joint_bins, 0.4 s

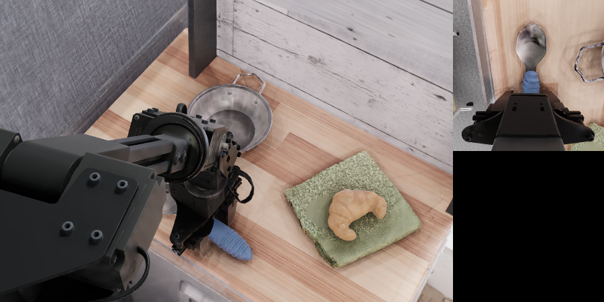R joints 17 4 46 3 41 -75, 218 63 13, 1 -1 -100, 100 -2 1, 38. Camera -12 -121 599, 45 32 -83, 58 -82 0

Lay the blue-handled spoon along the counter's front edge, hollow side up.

127 101 116 125 166 129 172
